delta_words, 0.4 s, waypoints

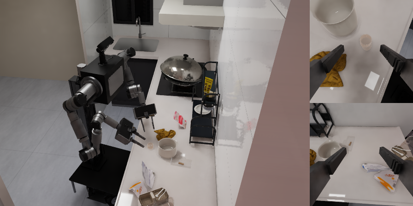R -72 1126 1225, 79 61 -7, -9 0 -100, 60. L -43 1275 1527, 23 82 -53, -95 5 -32, 66. Camera 1398, 0 56 83, 100 0 0

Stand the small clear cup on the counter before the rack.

R right 0 tipaway 0 close 1 L right 1 down 55 near 27 cw 1 tipleft 2 close 1
